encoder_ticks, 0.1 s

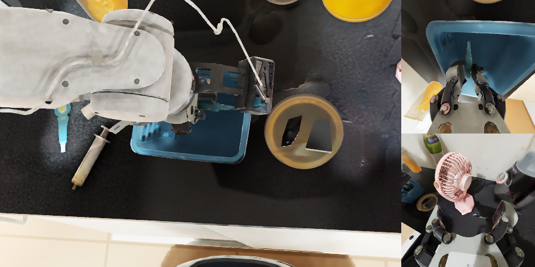R joints -111 -62 147 -118 -17 -43 54, 349 -450 165, 89 36 -28, 37 -93 -4, 120. L joints -29 -89 33 -93 -5 -6 -54, 383 -31 46, 19 -2 -98, -98 5 -19, 11. Camera 150 -209 699, 27 24 -93, 7 -97 -23
784,1343,3719,708,1854,1555,2668,120,1718,1034,2425,991,1988,1983,1434,11

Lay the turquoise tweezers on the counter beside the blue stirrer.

784,1343,3719,708,1854,1555,2668,120,1672,1077,2383,938,1967,1983,1391,6
